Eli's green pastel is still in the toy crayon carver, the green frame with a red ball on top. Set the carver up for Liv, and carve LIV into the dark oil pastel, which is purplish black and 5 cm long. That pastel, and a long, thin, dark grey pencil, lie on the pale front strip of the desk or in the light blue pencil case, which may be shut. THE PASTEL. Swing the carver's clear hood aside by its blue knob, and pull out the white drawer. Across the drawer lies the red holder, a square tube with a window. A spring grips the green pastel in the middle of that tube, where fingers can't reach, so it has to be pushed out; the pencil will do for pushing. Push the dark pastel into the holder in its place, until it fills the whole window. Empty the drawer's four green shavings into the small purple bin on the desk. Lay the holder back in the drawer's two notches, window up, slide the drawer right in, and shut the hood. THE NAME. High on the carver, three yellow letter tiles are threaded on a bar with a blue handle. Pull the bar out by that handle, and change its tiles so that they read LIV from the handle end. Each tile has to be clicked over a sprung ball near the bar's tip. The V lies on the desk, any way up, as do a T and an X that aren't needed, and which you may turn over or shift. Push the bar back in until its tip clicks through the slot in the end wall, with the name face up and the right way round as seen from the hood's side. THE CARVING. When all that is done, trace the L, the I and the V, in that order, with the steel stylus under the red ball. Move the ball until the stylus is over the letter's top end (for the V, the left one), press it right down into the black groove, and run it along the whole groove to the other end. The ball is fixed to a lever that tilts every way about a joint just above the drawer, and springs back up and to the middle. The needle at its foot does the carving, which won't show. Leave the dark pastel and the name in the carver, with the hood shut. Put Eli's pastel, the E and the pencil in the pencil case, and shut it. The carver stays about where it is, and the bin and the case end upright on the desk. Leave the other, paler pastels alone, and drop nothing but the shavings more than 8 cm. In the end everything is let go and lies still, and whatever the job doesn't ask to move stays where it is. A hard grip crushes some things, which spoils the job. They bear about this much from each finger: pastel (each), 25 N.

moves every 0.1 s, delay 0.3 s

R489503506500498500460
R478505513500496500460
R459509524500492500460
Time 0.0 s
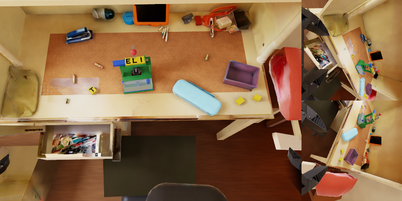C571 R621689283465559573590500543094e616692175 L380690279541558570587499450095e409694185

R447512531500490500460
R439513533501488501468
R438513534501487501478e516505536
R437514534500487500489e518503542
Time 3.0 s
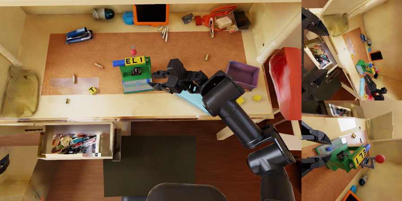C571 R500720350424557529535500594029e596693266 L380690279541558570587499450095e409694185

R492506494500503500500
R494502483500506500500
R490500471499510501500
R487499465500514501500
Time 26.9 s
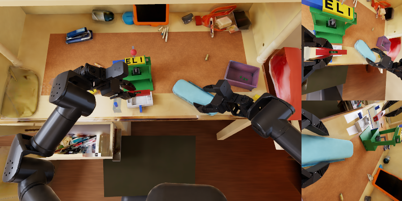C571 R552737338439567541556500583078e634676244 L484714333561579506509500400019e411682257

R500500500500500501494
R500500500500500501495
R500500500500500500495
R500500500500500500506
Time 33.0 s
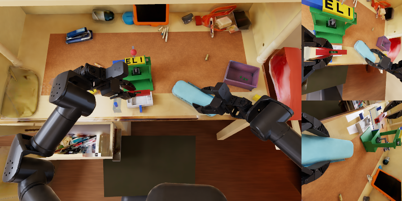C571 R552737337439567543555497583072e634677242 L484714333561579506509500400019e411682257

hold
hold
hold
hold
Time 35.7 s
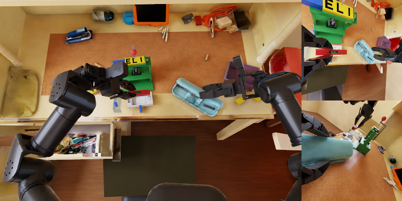C571 R554729339412547501539571559072e621676262 L484714333561579506509500400019e411682257

hold
hold
R500500500500500500514
R500500500500500500511
R500500500500500500509
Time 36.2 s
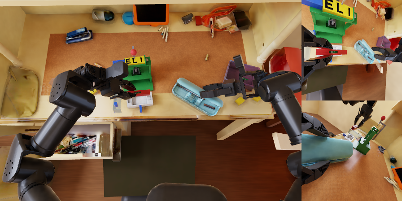C571 R554729339412547501539571559072e621676262 L484714333561579506509500400019e411682257

hold
hold
hold
hold
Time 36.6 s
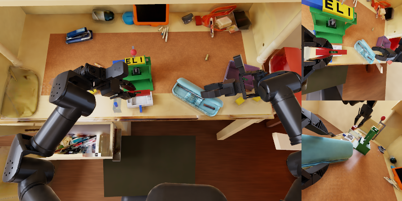C571 R554729339412547501539571559082e621676262 L484714333561579506509500400019e411682257

R509494499
R518487498
R518479499505508496460
R509475499509515492460
R500474494512518491460
R497482493509513494460
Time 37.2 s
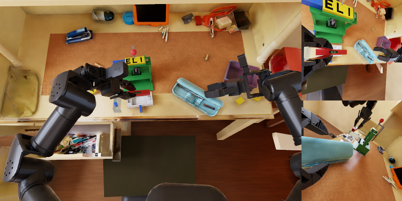C571 R558726339412548504541570559080e624675260 L484714333561579506509500400019e411682257

R496483491510514493460
R498487495508513494464
R492489487510516492478e508512465
R490492485514524488493e505519456
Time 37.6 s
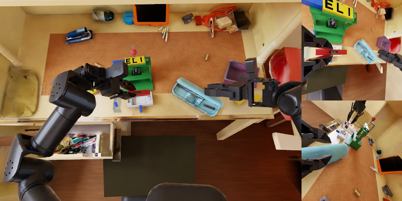C571 R558717339422554531561556556030e633676246 L484714333561579506509500400019e411682257

R483497476516525488500
R480506473516525488500
R481514474516525489500
R479517475515524490500
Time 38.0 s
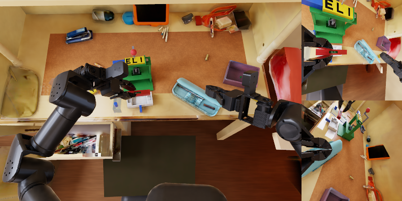C571 R557713337445556562584536542000e635681232 L484714333561579506509500400019e411682257

R480522477514525489500
R480522479515525489500e437550475
R482521482511519493500e447535480
R486520485506514495500
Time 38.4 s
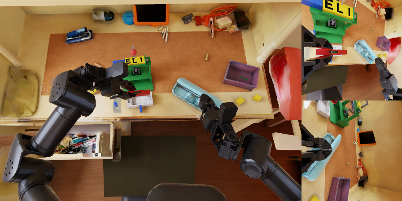C571 R553717330486542590599511511000e625698218 L484714333561579506509500400019e411682257

R495510493503508497500
R496505497
hold
hold
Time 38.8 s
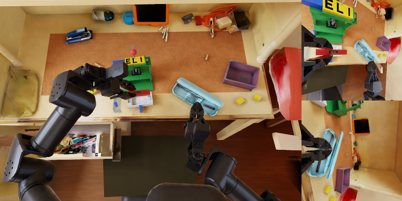C571 R548723324513528595599500486000e606711212 L484714333561579506509500400019e411682257

hold
R506506507
R510511515
R514515520
R515515522
R515505521498500499500
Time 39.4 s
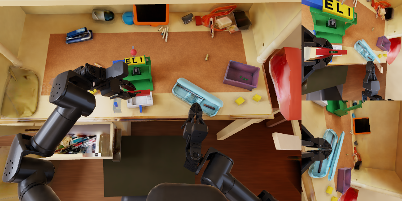C571 R549725325514528595599501485000e605712212 L484714333561579506509500400019e411682257

R515493519496500500500
R515484520494500501500
R515483521492500501500
R517485523492500501500e496500520
